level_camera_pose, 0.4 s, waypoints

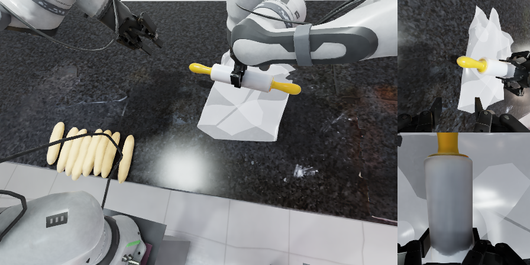R 64 629 503, 0 100 1, -39 1 -92, 60. L -201 493 541, 56 82 -9, 81 -57 -12, 50. Camera 717, -11 89 44, 99 13 0
R516657376500600501461501408060 L450623385556582491581443488050

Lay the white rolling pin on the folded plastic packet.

R520660380500600500459500409019
